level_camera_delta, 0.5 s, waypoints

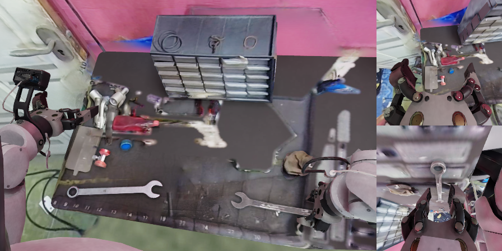R 127 834 157, -28 96 3, -22 -3 -97, 44. L -394 668 392, 21 59 78, 97 -2 -24, 121. Camera 871, -16 89 42, 98 18 0

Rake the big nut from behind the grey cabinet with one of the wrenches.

R501518501500500500492
